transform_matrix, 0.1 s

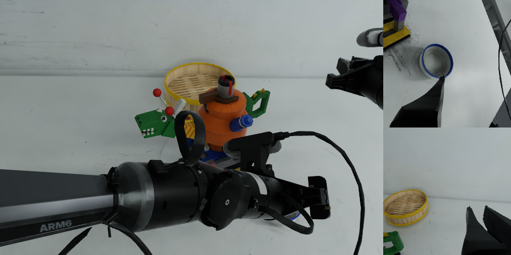R 472 -278 263, 98 6 -19, 7 -100 5, 20. L 263 -148 134, 36 -69 -63, -35 -73 59, 97. Camera 14 19 515, 74 -1 -67, 0 -100 1
right matrix: 0.188 0.070 0.980 0.472 0.062 -0.996 0.060 -0.278 0.980 0.050 -0.191 0.263; gripper: 0.020
left matrix: 0.865 -0.347 0.362 0.263 -0.005 -0.727 -0.686 -0.148 0.502 0.592 -0.631 0.134; gripper: 0.097

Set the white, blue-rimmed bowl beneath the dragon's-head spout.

left matrix: 0.747 -0.505 0.433 0.258 -0.083 -0.716 -0.693 -0.144 0.660 0.481 -0.577 0.123; gripper: 0.098
